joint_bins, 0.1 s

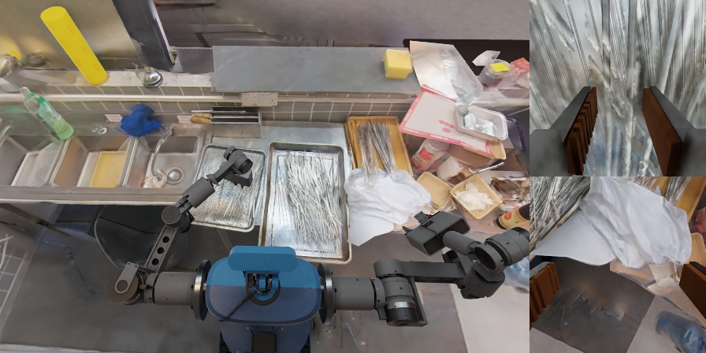R joints -102 3 112 -70 131 -8, 215 -490 336, 55 4 -84, 50 -82 29, 68. L joints -3 107 -26 -91 89 -25, 491 132 40, 5 -1 -100, -32 -95 0, 25. Camera -88 -15 1211, 47 2 -88, 2 -100 -1

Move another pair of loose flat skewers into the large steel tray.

128 128 128 128 128 128 255 129 129 130 128 128 129 94
